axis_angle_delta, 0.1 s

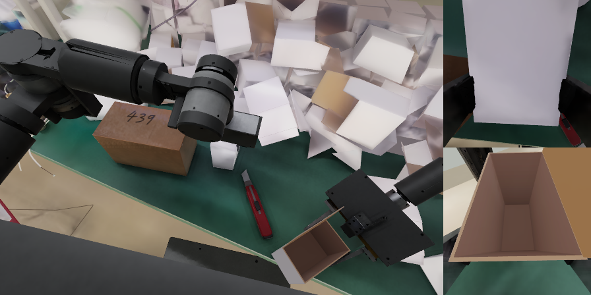R 268 -186 72, -47 57 -67, 77 63 0, 69. L 473 66 84, 28 -2 -96, -6 -100 0, 63. Base. Head 12 58. Camera 150 17 562, 54 10 -84, 20 -98 1

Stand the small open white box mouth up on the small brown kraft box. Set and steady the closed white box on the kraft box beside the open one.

right position: 0.0 0.0 0.0; rotation: 0.57 -0.80 0.19 0.1; gripper: 6.6
left position: 0.0 0.0 0.0; gripper: 5.8
base: 0.0 0.0 0.0
head: -0.1 -0.1
